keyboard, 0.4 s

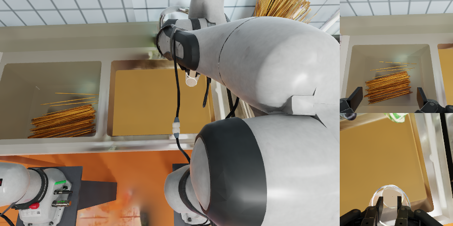R 91 694 419, -1 100 -8, 97 -1 -22, 27. L -564 493 343, -1 89 45, 100 1 1, 90. Camera 882, 0 94 35, 100 0 0

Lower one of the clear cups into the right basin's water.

R> f95 k1 j1
